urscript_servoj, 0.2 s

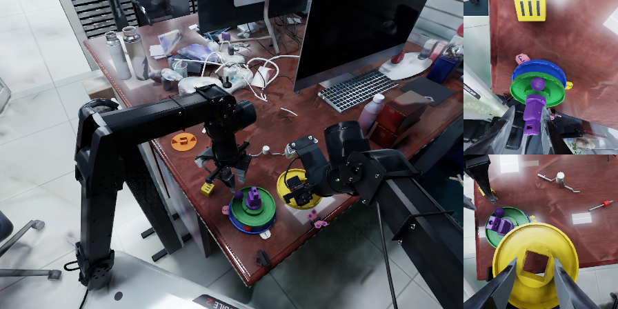R joints 28 87 79 -52 -9 -18, 323 -99 163, 34 38 -86, 75 -66 1, 48. L joints -29 113 103 -78 20 -105, 309 59 108, -17 -31 -93, 96 -26 -9, 37. Camera -43 -61 654, 61 24 -75, 36 -93 0
servoj([0.4827, 1.5267, 1.3873, -0.8999, -0.1647, -0.3134]) # right
rq_move(117) # right
servoj([-0.5120, 1.9639, 1.8047, -1.3677, 0.3404, -1.8317]) # left
rq_move(147) # left

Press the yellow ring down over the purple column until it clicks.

servoj([0.4802, 1.5341, 1.3895, -0.9219, -0.1723, -0.3210]) # right
rq_move(244) # right
servoj([-0.6063, 1.9292, 1.7302, -1.2635, 0.1284, -1.9886]) # left
rq_move(145) # left
